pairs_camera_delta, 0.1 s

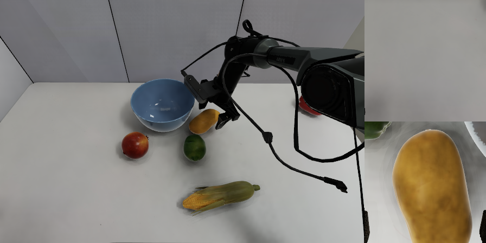R 89 -19 626, -23 67 71, -50 -70 51, 85. L -352 122 283, -10 -16 98, 99 -8 9, 100. Camera 521, 0 -65 -76

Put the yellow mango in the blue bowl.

R: position x=-5 y=+17 z=+21 rotation rx=+0.6 ry=+0.1 rz=-0.1 grip=-1
